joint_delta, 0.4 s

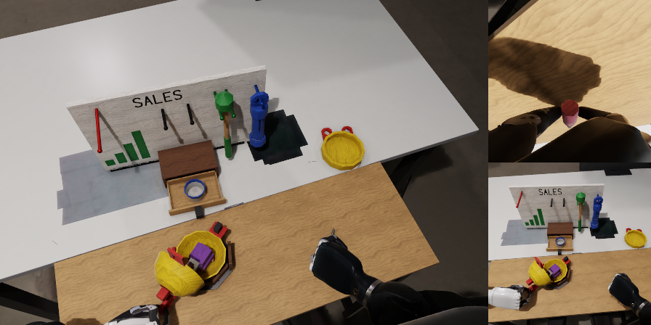R joints -23 -43 57 -42 -96 2 57, 342 -171 28, 43 -24 -87, 49 87 0, 13, tips -31 90 169, -32 130 175, -32 98 117, -52 101 114, -69 103 109. L joints -31 66 -56 -9 119 -5 57, 319 189 54, 61 -59 -54, -69 -72 1, 7, tips -7 95 171, -7 128 182, 6 98 122, 25 101 123, 44 103 122. Camera 141 72 862, 48 -13 -87, -25 -97 0

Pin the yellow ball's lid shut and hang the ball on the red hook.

R411495499464578448420487 L500500500500500500500493t500500500i500499500
